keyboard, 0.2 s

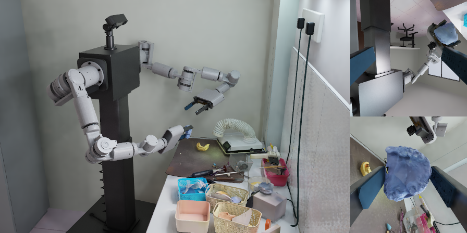R 66 713 1719, 67 0 74, 39 -85 -36, 62. L 97 651 1889, -76 37 -54, 57 -2 -82, 94. Camera 884, 0 34 94, 100 0 0

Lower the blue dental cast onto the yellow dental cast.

R> a8 r11 w6 k1 q6 l10 x7 L> a10 f5 s19 k2 q6 j11
